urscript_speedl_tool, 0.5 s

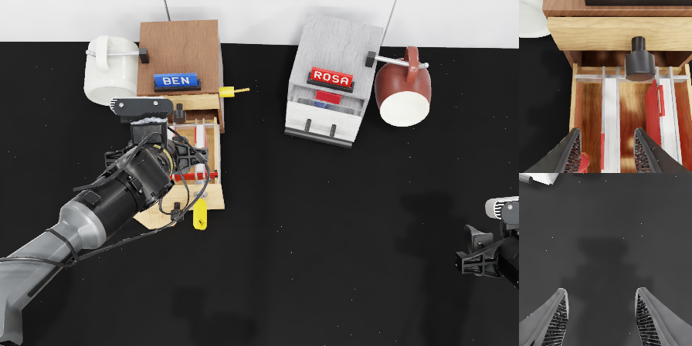R 305 697 219, -8 76 65, 99 0 12, 44. L -148 765 375, -3 81 58, 100 0 5, 36. Camera 884, 0 92 40, 100 0 0

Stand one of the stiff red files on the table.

speedl(in_tool([0.000, 0.000, 0.000, 0.00, 0.00, 0.00]), a=5) # right
rq_move(143) # right
speedl(in_tool([0.001, 0.002, 0.035, 0.00, 0.00, 0.00]), a=5) # left
rq_move(164) # left
